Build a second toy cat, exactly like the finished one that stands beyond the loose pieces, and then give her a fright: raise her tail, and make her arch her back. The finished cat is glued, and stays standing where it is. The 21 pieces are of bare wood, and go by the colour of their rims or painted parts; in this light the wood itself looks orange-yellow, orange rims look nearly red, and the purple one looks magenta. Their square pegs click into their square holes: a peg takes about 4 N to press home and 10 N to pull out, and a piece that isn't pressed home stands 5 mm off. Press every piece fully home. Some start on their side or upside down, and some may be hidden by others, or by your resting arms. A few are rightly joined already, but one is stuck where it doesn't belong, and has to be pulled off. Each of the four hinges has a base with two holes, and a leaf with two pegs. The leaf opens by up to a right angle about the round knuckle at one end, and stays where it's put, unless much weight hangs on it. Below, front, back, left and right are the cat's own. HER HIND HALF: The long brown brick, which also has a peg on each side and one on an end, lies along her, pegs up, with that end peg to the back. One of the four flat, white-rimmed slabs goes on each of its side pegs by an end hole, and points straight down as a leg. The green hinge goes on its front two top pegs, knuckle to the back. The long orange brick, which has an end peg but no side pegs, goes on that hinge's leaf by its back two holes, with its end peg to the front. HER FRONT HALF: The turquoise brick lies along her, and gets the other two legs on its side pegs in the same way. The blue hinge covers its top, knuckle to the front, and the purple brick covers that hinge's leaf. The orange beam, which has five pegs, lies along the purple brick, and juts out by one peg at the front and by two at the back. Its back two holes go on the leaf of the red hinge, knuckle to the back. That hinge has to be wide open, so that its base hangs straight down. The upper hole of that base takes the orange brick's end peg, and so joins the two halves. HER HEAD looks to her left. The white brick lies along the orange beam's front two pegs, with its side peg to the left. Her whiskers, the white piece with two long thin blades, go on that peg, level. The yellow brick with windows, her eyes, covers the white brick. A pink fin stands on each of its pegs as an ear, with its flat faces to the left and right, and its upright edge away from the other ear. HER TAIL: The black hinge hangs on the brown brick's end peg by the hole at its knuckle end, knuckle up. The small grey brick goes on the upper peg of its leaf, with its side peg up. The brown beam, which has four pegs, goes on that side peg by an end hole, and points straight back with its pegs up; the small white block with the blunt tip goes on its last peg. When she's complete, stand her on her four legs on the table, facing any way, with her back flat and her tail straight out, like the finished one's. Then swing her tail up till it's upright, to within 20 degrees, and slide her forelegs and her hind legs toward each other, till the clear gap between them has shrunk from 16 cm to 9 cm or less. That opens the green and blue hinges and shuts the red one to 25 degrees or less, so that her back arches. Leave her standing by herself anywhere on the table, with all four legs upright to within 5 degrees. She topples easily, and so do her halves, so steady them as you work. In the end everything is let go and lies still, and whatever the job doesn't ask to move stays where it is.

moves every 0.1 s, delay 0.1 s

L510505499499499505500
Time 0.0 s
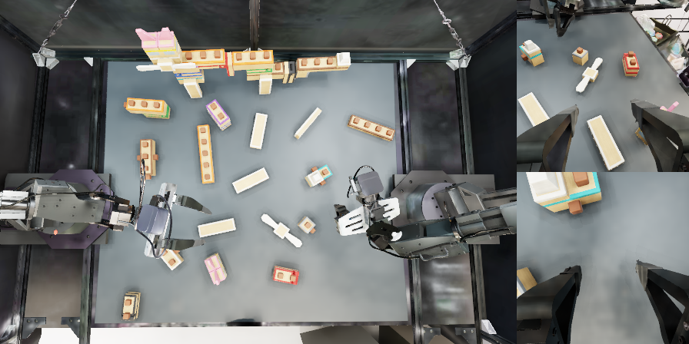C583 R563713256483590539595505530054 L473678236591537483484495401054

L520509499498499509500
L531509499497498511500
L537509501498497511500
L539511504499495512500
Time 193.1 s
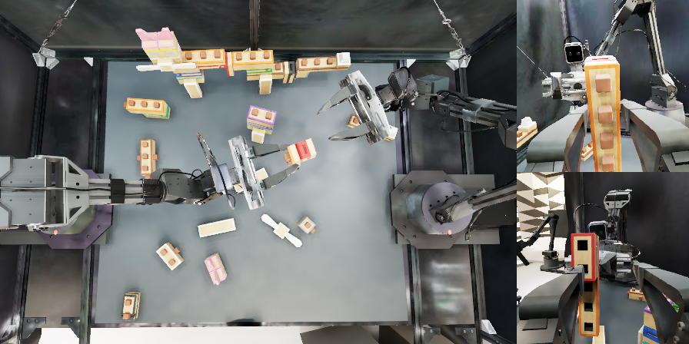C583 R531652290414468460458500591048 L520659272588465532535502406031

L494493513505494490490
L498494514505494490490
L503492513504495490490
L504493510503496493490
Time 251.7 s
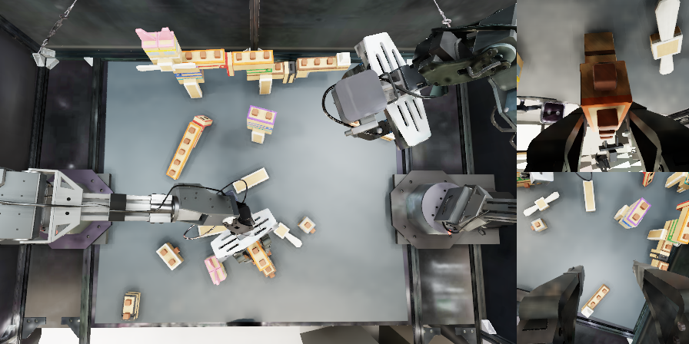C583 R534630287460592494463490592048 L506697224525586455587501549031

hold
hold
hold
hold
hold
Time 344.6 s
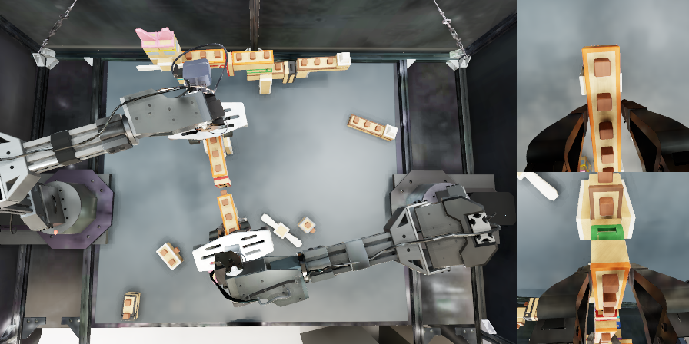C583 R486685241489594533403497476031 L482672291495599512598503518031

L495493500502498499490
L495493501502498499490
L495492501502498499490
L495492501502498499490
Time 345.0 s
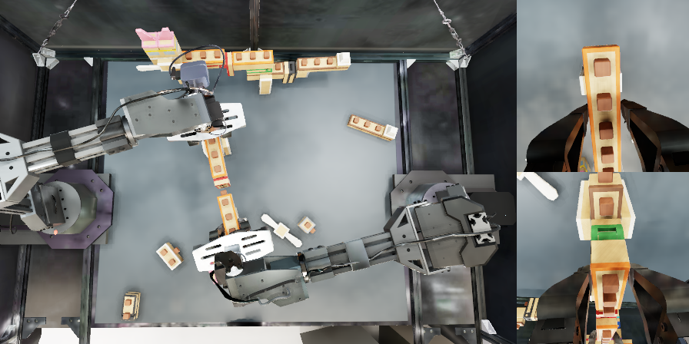C583 R486685241489594533403497476031 L481673290493599512598504521031

L495492500
L494493500502498499490
L495492501502497499490
L495492501
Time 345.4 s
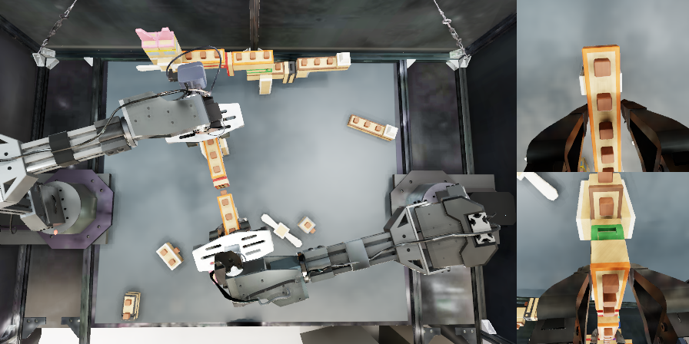C583 R486685241489594533403497476031 L480674290492599512597505523031

L496492501
L497491501
L498491501
L498491501
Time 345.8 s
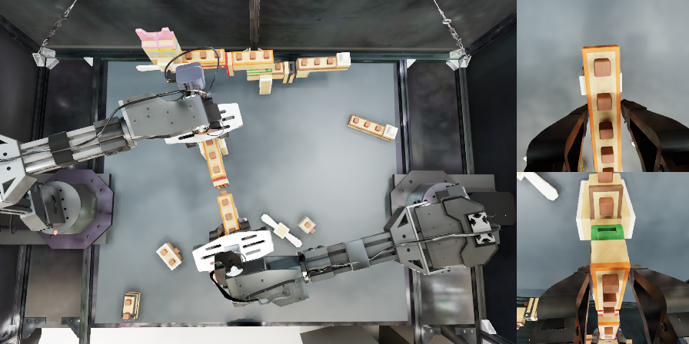C583 R486685241489594533403497476031 L479674290492599512597505524031

L498493501
L499495501
L499498501
hold
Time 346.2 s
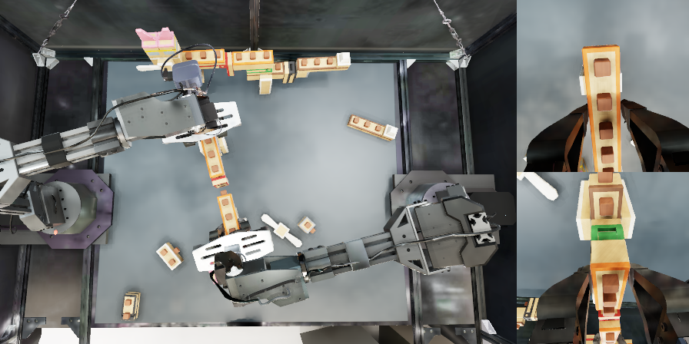C583 R486685241489594533403497476031 L479672290494599513597503524031

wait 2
R498498500498499499490
R498495500495499498490
R497495502496500499490
R496497503
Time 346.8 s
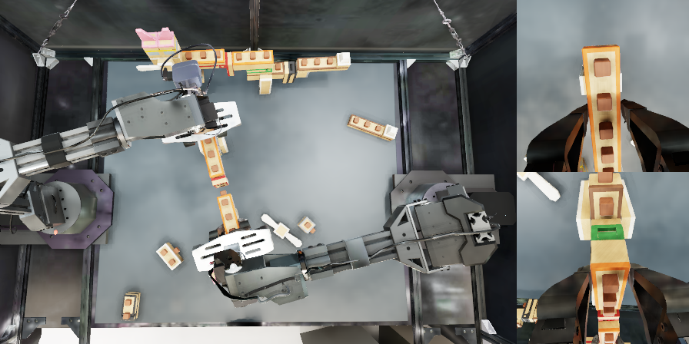C583 R486685241490595530403498475031 L479672290494599513597503524031

R496500503
R497501503
R496501502
R497501503
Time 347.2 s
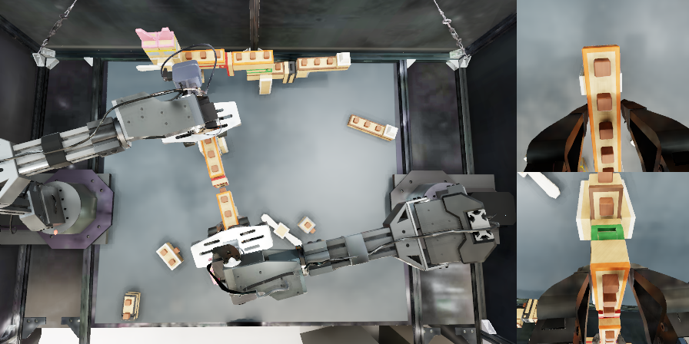C583 R486684242490595529403498475031 L479672290493599513597503524031

R497501502
R497501501
R497502500
R497501499
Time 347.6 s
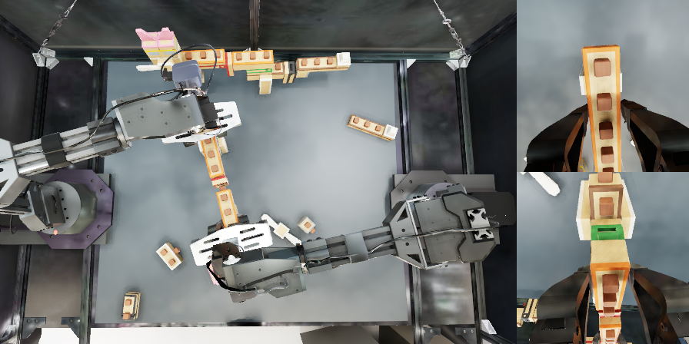C583 R486684243491595529403498475031 L479672290493599513597503524031

R497502499
R497501499
R498502499
R499503499
R499504500
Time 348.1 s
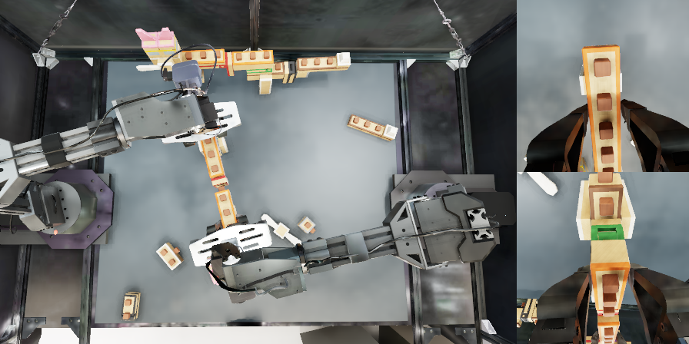C583 R485683243490595529403497475031 L479672290493599513597503524031

R500503500
R500502500
hold
hold
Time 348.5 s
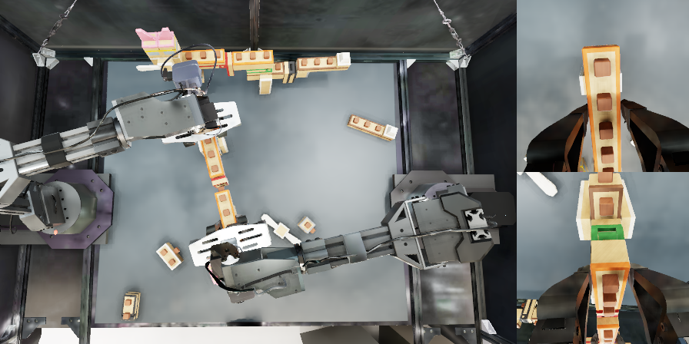C583 R485684243490595529403497475031 L479672290493599513597503524031

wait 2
R500500501
R501501503
R501501503
R501501503
R501501503
R501501503
R501501503
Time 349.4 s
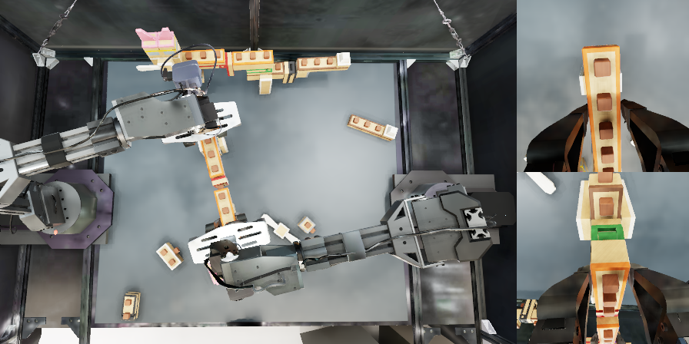C583 R484684244490595529403497475031 L479672290493599513597503524031

R501500503
R501501503
R501501503
R501500503
R501500503
R501501502
R501501502
R501501502
R501501502
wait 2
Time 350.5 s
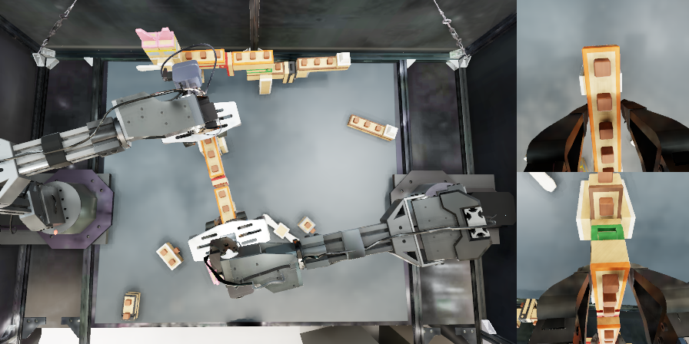C583 R485684245490595529403498475031 L479672290493599513597503524031

R501499497
R500499498
R500499498
R500499498
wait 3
R500499501
R499499504
R498500506 L501499499
R497500508
R497500509501500501490 L501500496
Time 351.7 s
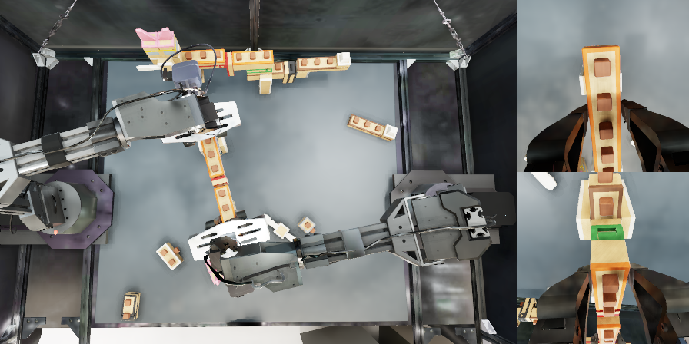C583 R485685245490595529403498475031 L479672290493599513597503525031

R496500511 L502500494
R497501512502501501490 L503499492
R496501515 L504500490
R496501515 L504500490
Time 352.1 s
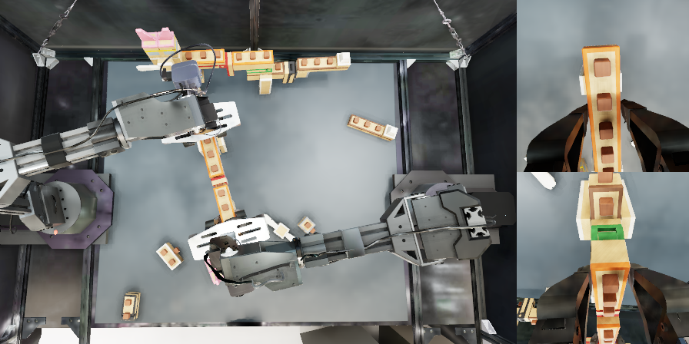C583 R484685245490595529403498474031 L478672290493599514597504525031

R496501517503502501490 L505500489
R495501519503502501490 L505500487
R495502519503502501490 L505500487
R495501518503502500490 L505501487
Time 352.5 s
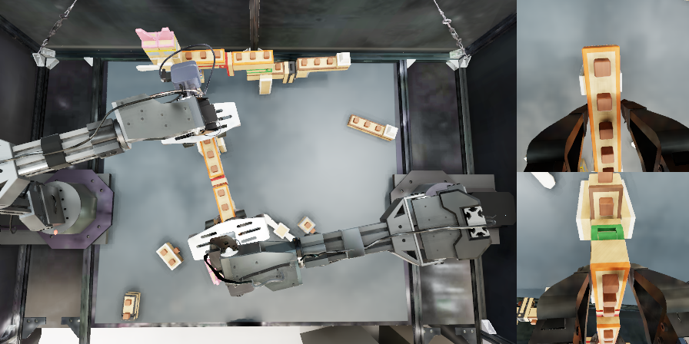C583 R484685246490595529403498474031 L478672290492599514597504526031

R496501518503502499490 L505501488
R496501517503502501490 L505501488
R495500517502501504490 L505501488
R496500516501502504490 L505501489
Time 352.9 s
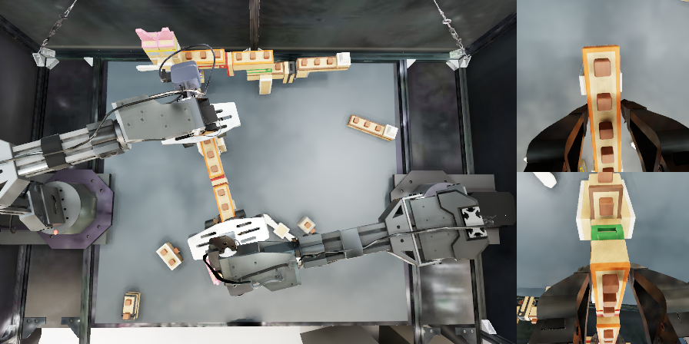C583 R484685246490595530403498474031 L478672290492599515597504526031

R498498513 L505500491
R499496512501502501490 L505499492
R499496511 L505500493
R500495510500502500490 L505500495
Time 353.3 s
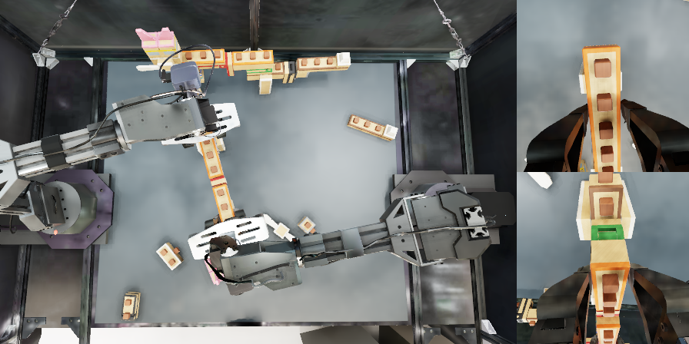C583 R484686246489595530404497474031 L478672290492599515597504526031

R500495509 L504500495
R500495508 L503500497
R499495507 L502500498
R499495506500501500490 L502500499
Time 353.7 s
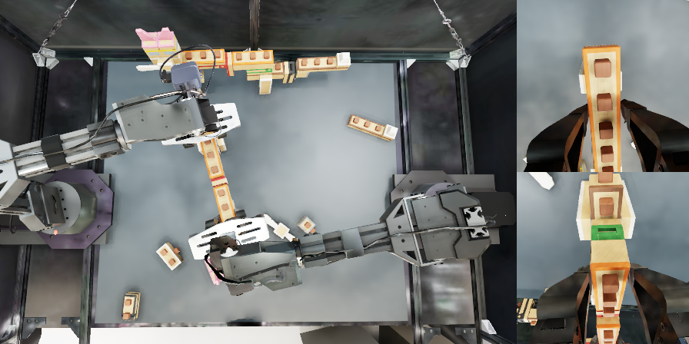C583 R484686246490595530403498474031 L478672290493599515597504526031

R499495505 L501500500
R499495505 L500499502
R498496504500501501490 L500499503
R498496504 L499499504
